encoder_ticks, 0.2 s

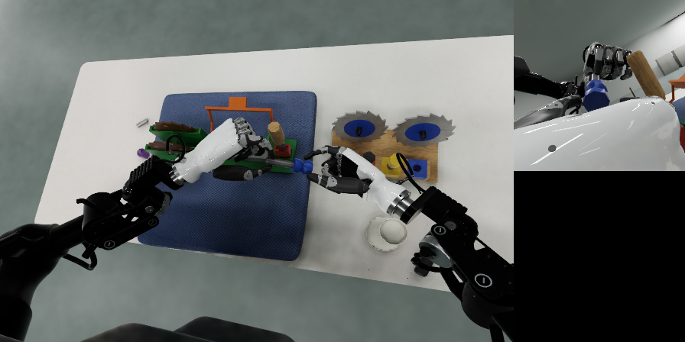R joints 26 -36 29 78 -26 23 16, 374 -99 197, 1 92 39, 86 18 -47, 41, tips -36 116 223, -29 171 204, -40 120 159, -60 125 150, -80 130 142. L joints -36 24 -24 -87 94 22 -16, 370 -37 230, -17 -96 -22, 77 -27 58, 11, tips 36 131 220, 33 159 207, 41 123 159, 61 128 151, 82 135 145. Camera 228 -136 745, 22 23 -95, 14 -97 -20
2344,1642,2380,2934,1749,2305,2228,41,-36,116,223,-29,171,204,-40,120,159,-60,125,150,-80,130,142,1642,2326,1774,1060,3116,2296,1863,11,36,131,220,33,159,207,41,123,159,61,128,151,82,135,145

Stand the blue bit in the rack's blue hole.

2347,1647,2381,2948,1753,2292,2220,40,-36,116,223,-30,171,204,-40,120,159,-60,125,150,-80,130,142,1642,2326,1774,1060,3116,2296,1863,0,36,131,220,33,159,207,41,123,159,61,128,151,82,135,145
